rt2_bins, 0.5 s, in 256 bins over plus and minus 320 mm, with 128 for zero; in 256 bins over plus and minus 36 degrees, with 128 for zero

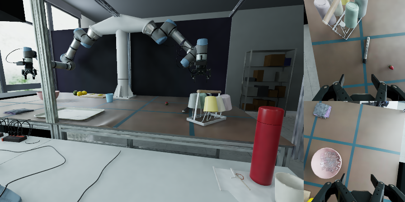R 449 -849 224, 7 3 -100, 15 -99 -2, 87. L 449 866 220, -6 2 -100, -13 -99 -1, 88. Camera 1677 753 282, -96 -22 -18, -22 97 0

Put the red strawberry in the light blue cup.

0 128 128 128 128 128 128 2 126 104 109 140 129 125 0
